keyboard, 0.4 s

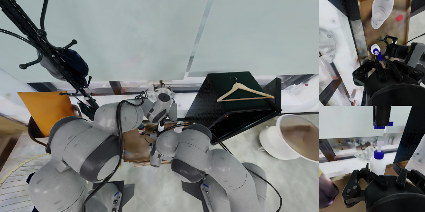R 70 989 373, 19 26 95, 98 1 -20, 87. L 54 865 367, 2 100 -2, -7 -1 -100, 21. Camera 1737, 3 86 51, 100 -4 0

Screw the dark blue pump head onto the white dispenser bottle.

L> x21
